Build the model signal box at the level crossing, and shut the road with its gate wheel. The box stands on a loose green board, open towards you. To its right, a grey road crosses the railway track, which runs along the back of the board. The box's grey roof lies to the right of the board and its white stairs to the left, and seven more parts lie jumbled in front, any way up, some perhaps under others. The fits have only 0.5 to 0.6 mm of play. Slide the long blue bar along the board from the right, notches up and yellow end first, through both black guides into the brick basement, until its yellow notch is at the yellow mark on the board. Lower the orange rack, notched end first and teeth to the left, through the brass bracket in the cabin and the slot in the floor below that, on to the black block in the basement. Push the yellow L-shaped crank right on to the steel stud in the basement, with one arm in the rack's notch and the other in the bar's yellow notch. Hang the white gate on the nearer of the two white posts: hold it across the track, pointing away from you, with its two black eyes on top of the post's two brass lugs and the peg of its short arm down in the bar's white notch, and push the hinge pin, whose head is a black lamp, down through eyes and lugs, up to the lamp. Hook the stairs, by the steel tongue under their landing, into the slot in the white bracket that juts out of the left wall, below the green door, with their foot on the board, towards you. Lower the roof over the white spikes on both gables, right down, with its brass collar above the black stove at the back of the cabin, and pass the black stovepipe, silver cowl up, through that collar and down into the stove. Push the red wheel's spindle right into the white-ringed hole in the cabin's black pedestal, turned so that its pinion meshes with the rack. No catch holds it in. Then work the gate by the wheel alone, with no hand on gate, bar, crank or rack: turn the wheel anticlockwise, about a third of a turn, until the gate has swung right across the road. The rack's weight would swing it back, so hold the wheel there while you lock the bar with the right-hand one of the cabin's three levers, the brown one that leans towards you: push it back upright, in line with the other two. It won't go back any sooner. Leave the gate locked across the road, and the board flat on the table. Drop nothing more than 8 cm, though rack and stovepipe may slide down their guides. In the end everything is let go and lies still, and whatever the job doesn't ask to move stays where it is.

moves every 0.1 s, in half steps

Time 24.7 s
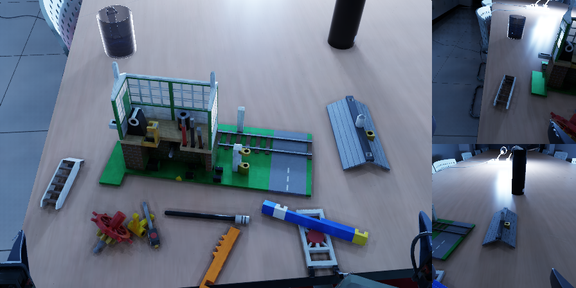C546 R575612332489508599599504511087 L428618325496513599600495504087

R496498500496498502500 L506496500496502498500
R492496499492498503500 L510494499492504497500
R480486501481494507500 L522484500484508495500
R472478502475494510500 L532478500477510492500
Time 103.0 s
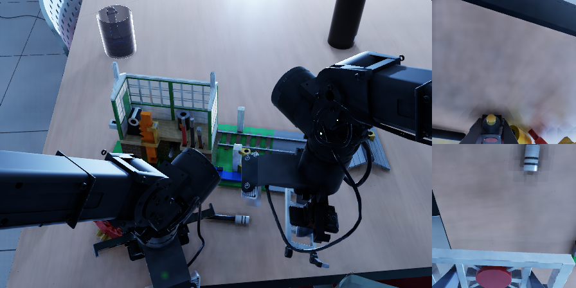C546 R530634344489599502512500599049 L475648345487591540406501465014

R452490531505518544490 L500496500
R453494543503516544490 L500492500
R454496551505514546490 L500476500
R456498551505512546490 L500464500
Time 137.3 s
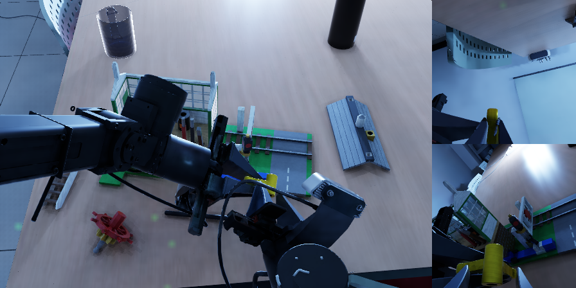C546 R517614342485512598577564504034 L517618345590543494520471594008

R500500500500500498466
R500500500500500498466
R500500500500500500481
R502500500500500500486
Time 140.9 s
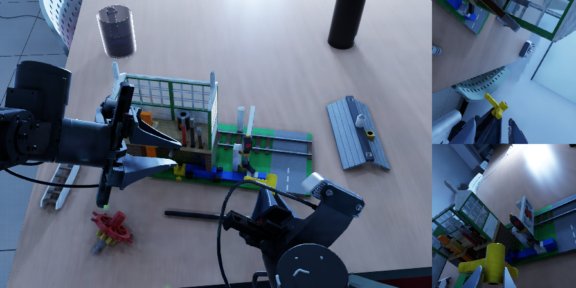C546 R517614342485511598577564504014 L485609354590538522528411537026

L465490509548504507500
L465490509547504509500
L465488507547504509500
L465490507545504511500
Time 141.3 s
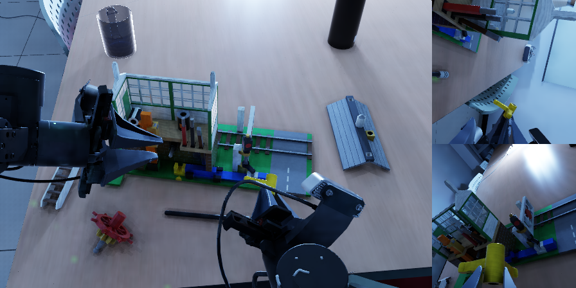C546 R517614342485511598577564504014 L479608355588536530534407512026

L466490506545504511500
L466492506545504511500
L468492506547504513500
R490504505498500496490 L468490504547502515500
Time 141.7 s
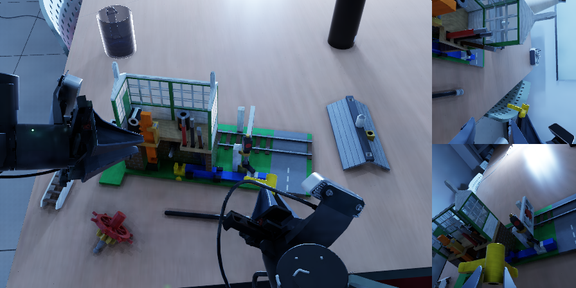C546 R517614342485512598577564504014 L472607356586533538540410487026

R479506513496500494490 L468490504545502515500
R458514523491500487490 L468492504543502515500
R444520530487500481490 L470492504541502515500
R454520523489500485490 L480492503531502512500
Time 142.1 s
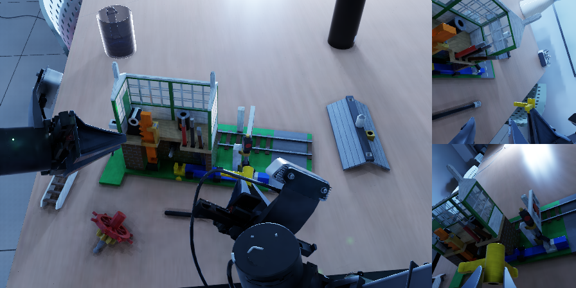C546 R508615346486517598582557501014 L467606356584531545548419466026

R456522523489500483490 L482492501527502512500
R448524530487502481490 L480494501529500512500
R443526534485502479490 L478494500529500512500
R446532532484502477490 L476494502531500514500
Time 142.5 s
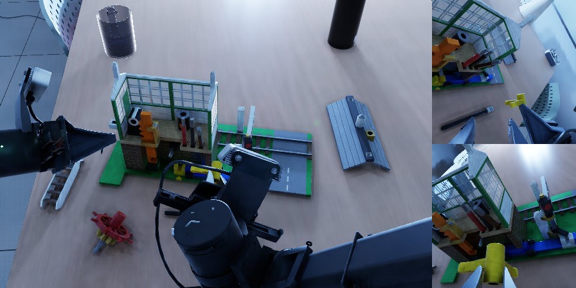C546 R497619352489526596588547497014 L463606356582529549553429454026

R446534532484502477490 L474494500533500516500
R454532529485502479490 L478494500529500514500
R456536529484502477490 L478494500531500516500
R454540531482504473490 L474494498535500519500
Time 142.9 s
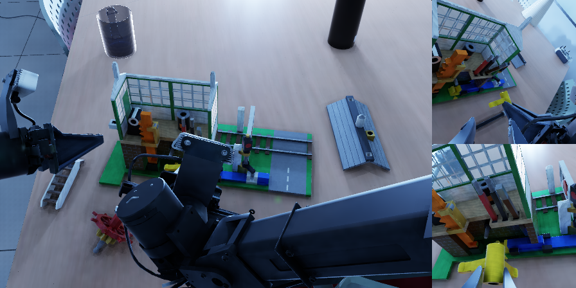C546 R486625359495536593594534492014 L459605355579527554559443443026

R468532522485502479490 L480494499527500514500
R475536518484504475490 L478494498529500516500
R472534524484504475490 L476494498533500518500
R485530517487504479490 L480496499527500516500
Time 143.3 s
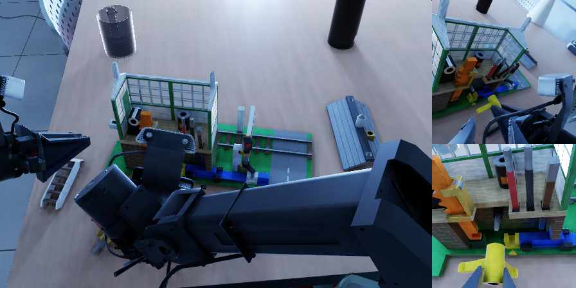C546 R480632364502545589598519489014 L454605355577525559564459435026

R493528514487504481490 L482496499527500516500
R493522518489504483490 L478496496529500518500
R497518514491504485490 L480494499525500516500
R503514512493502489490 L482494499527500518500
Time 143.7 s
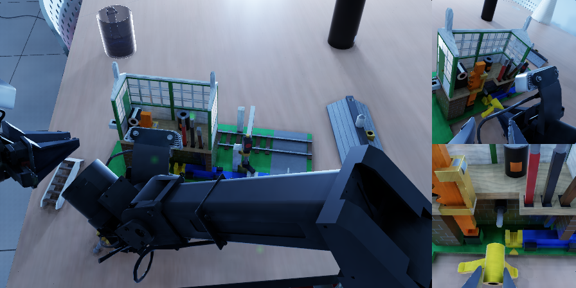C546 R478636367507550586599509487014 L451604354575524562567473430026

R503508514496502494490 L480496497527500518500
R503506514 L480496497525500518500
R503504510 L482496497523498516500
R503500508 L484496497523498516500
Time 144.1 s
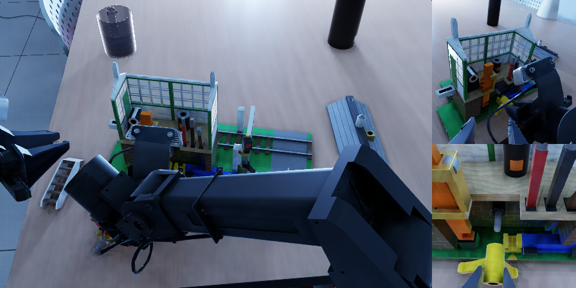C546 R478638369509552585599507486014 L448604354572522566569490428026

R502496506 L484496497521498516500
R502496504 L486496499517498513500
L488498499515500511500
L492498501510500507500
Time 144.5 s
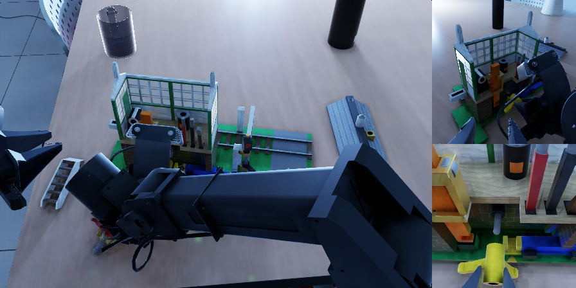C546 R478638370509552585599506486014 L445604353570521568569503428026

L496498500506500504500
hold
hold
hold
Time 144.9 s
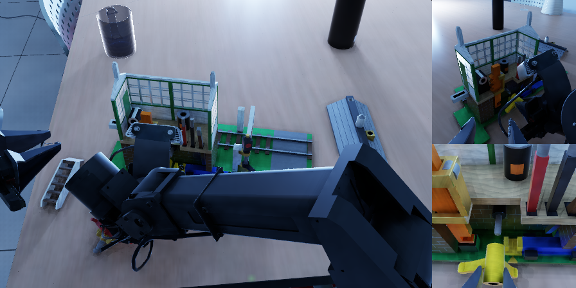C546 R478637370509552585599507486014 L445603353570520568569504428026

hold
R502500500500500502490
R502502502502500504490
hold
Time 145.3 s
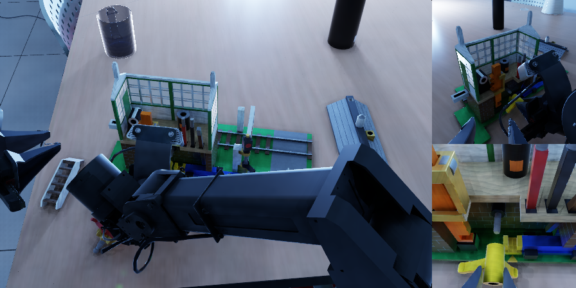C546 R478638370509551585599507486014 L445603353570520568569505428026

hold
R500494506
R501496508
R501496510
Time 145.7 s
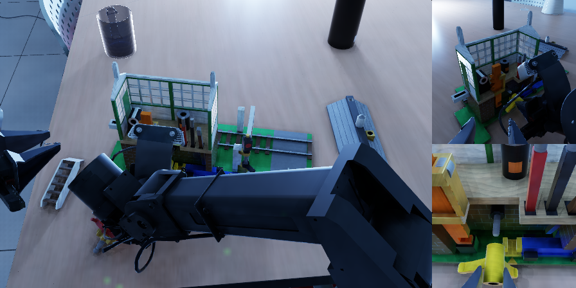C546 R479638371509551586599508486014 L445603353570520569569505428026

R499496510
R498496506
R496498502
R496500500
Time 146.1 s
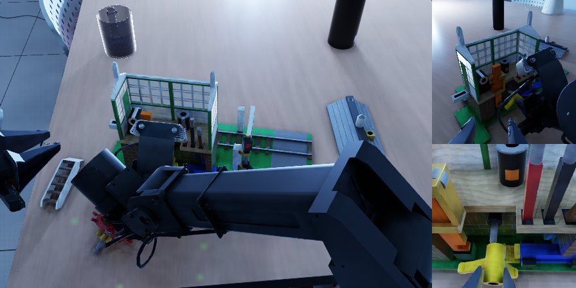C546 R479638372509551586599508485014 L445603353570520569569505428026

R496500500
R496500500
hold
hold
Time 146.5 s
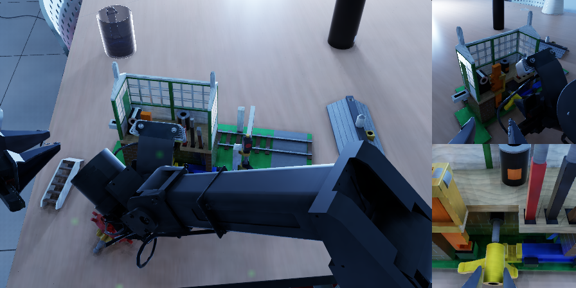C546 R479638372508551586599508486014 L445603353570520569569505428026

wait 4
R500498500
R500498502
R502498502
R502498504
R501498508
R501498510
R501498510
R501500510
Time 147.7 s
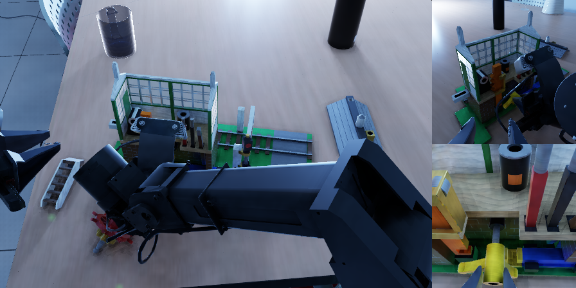C546 R479637373508551585599509486014 L445603353570520569569505428026

R501500508
R501500508
R500500506
R500500506
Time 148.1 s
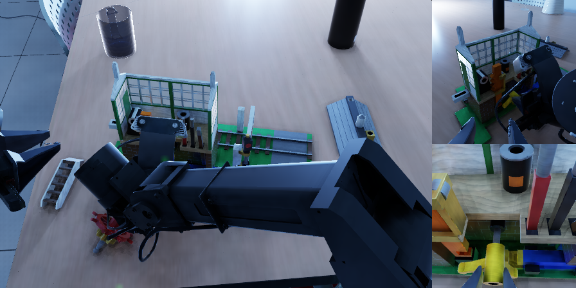C546 R479637374507552585599509486014 L445603353570520569569505428026

R502500504
R502500504
hold
hold
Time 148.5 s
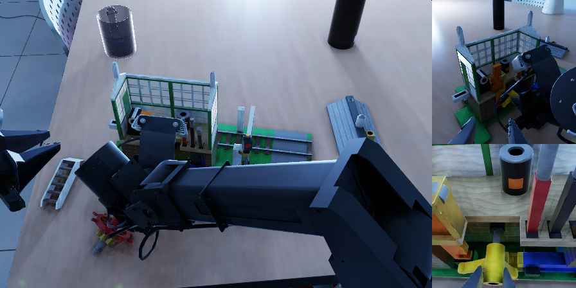C546 R479637374507552585599509486015 L445603353570520569569505428026

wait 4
R502500502
R502500506
R501500508
R499500510498500502490
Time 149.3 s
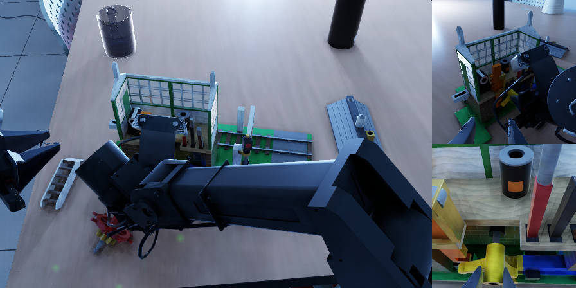C546 R479637375508551586599508486015 L445603353570520569569505428026

R499500510
R499500510
R499500508
R500500506
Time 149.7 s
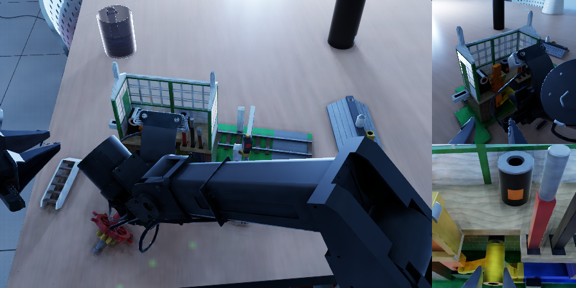C546 R479637377508551585599509485015 L445603353570520569569505428026

R498500506
R498500504
hold
hold
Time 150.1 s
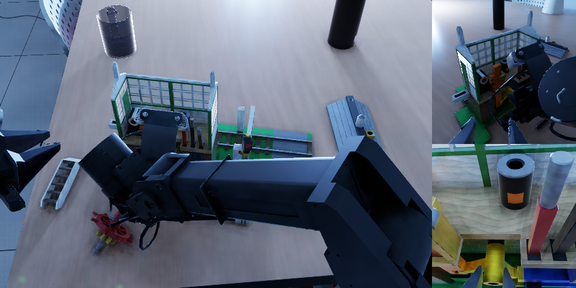C546 R479637377508552585599509485015 L445603353570520569569505428026

hold
R498500500498500500522 L500500500500500500526
R498500500498500500522 L500500500500500500526
R500502498498500500517 L500500500500500500513
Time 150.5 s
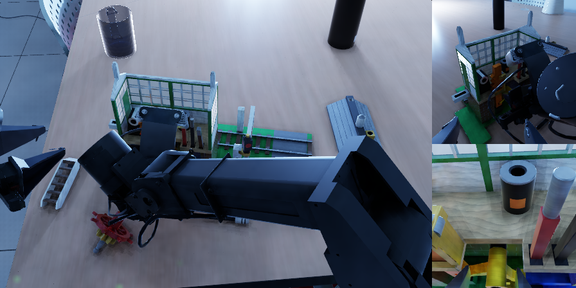C546 R479637378508551585598509485034 L445603353570520569569505428051

R502506496
R500506496
R500504498
hold
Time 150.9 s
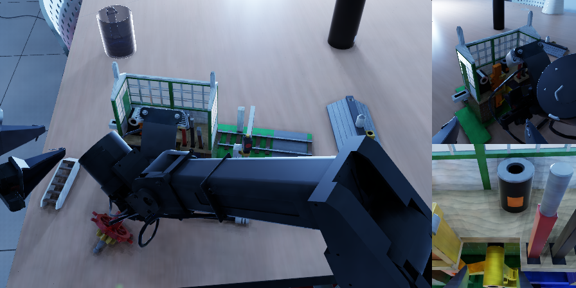C546 R480637378509552585599508485035 L445603353570520569569505428051

R498500494 L500504506496498500500
R499496490 L497506510492494499500
R498484472 L492516522484490501500
R501468460502502500500 L492524529476486500500
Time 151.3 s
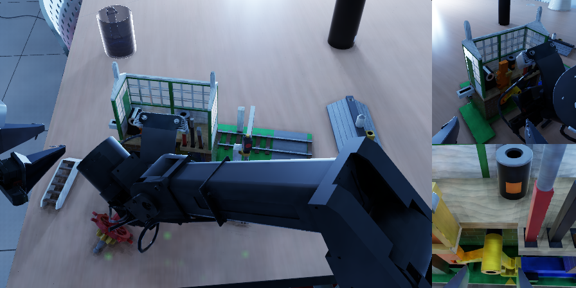C546 R480638376509553584599507485035 L444604355567523570571504430051

R515446457504506502500 L490534529470482502500
R533436460504510500500 L488536529468480502500
R534448474504510500500 L490528521476486500500
R545454483502512498500 L491528515478488502500
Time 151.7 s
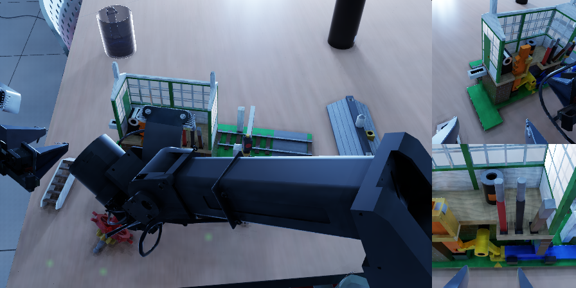C546 R484628368511552584598508482035 L442611360558538572579494439051

R555456486500514498500 L493528516478486502500
R565448489502516496500 L491530515476486504500
R570454501504516496500 L491532513474486504500
R577468514502518496500 L489532511473484506500
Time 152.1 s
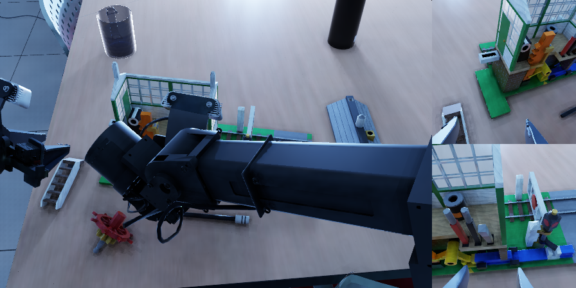C546 R495621366519552583596507473035 L440616363550550571585489448051

R573476517502516498500 L491532509475486506500
R572482523502516498500 L491530507477486506500
R570488529502516496500 L492530503475488506500
R574492531502518496500 L490530503475488506500
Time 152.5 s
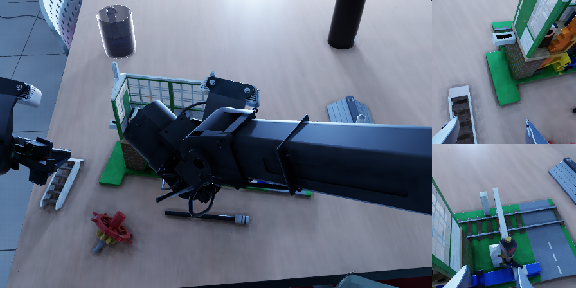C546 R508619371528553580593505464035 L438621365542562566589486457051

R551492522502512496500 L494520502484492505500
R551490518502512498500 L494520498483492507500
R561492518502514498500 L494522498481490509500
R578492526502516498500 L490526497477488510500
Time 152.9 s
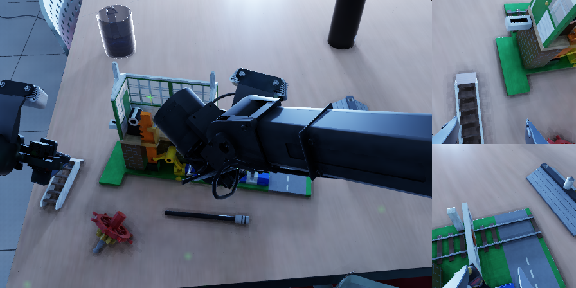C546 R519620375536553577590504456035 L437625365534571562592487463051

R555492520502512498500 L494520498484492505500
R549492516502510498500 L492518495483492507500
R559494514502512498500 L490520493481490509500
R577494520502516498500 L488524493477488512500
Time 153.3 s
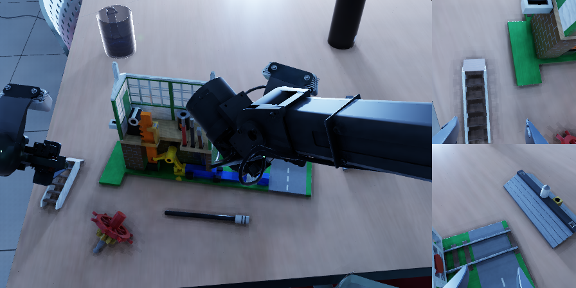C546 R531620379543552574585503448035 L435628364527579556595489470051

R553492516502512498500 L492518493483492509500
R547498517502510498500 L493518489483492509500
R555506522500512496500 L489520489479490513500
R568508527500514496500 L489522487477490514500
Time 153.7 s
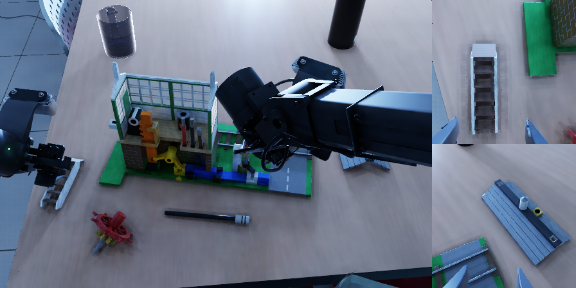C546 R542620383549552570581503441035 L433631363518586548597494476051

R560520534500514496500 L489518485479492513500
R551532540500512498500 L489516485481492513500
R547536544500510498500 L489514487483492513500
R528518530 L493510489487496509500
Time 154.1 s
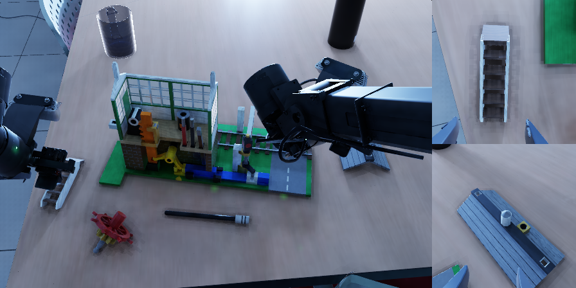C546 R552627389556552565575501434035 L431634361509591540598499480051

R520516526500504498500 L495506492492496505500
R518516525 L499504492494498504500
R524522526500504500500 L498504494494498504500
R522516522 L498504494494498502500
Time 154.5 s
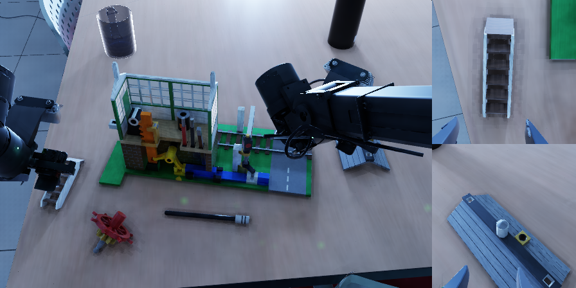C546 R557630393557552563574501432035 L430634361506593537598501481051

R515514517500504498500 L498502496
R509508515 L498502496
R511508511 L500502496
R511504511 L500502496
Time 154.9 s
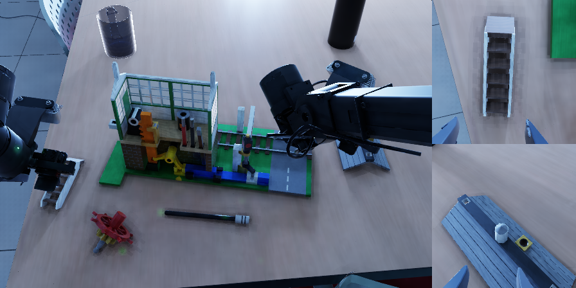C546 R558632395558552563573501432035 L430634361506593537598501481051

R513506511502502500500 L500502496
R511510509
R509510509498502498500
R504506504
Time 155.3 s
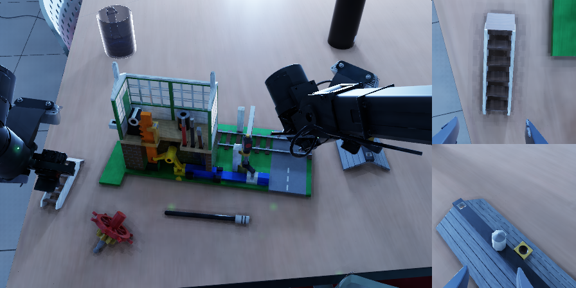C546 R561634397559552562572501430035 L430635360506593536598501482051

hold
hold
hold
hold
hold
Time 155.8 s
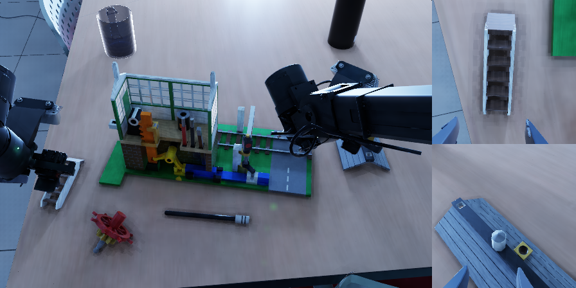C546 R561634397559552562572501430035 L430635360506593536598501482051

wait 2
R510504507 L500506504500500502500
R515508513 L502514506
R522516524 L503526512498500500500
R526520528 L503530516
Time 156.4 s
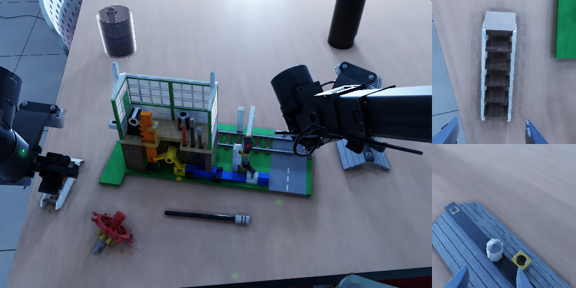C546 R564636400561551561571499430035 L430638361505594534598501482051

R520518526 L503526514
R511512519 L505520514
R505510516 L503520512500498500500
R503508514 L503520510
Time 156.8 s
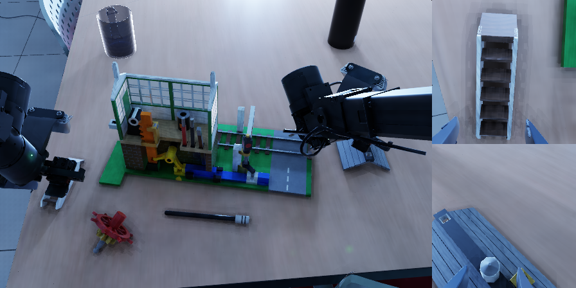C546 R567639403561551561571499430035 L431643363505594533598501482051

R503506512 L501516508
R501504508 L501506508
R499504508 L501508508
R499504508 L501512508
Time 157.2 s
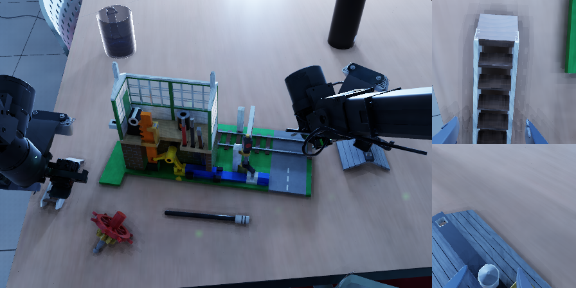C546 R568640404561551561571499430035 L431645364505594533598501482051

R497504508 L500512506
R498502506 L500508504
R496502504 L500506504
R496502504 L500506502
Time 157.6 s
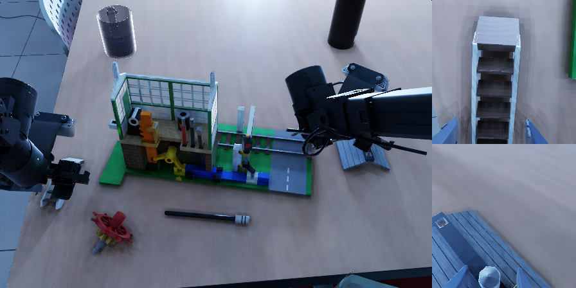C546 R569640404561551561571499430035 L431646365505594533598501482051

R496502504
hold
hold
hold
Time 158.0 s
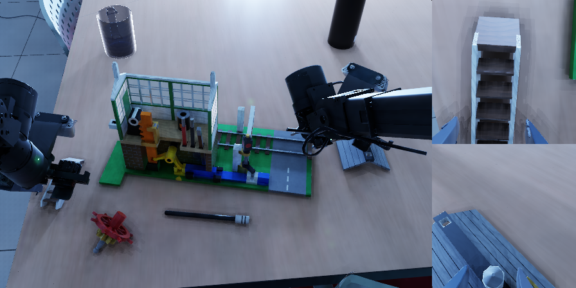C546 R568640404560551562572500430035 L431646365505594533598501482051

hold
hold
hold
R500500500500500500465 L500500500500500498460
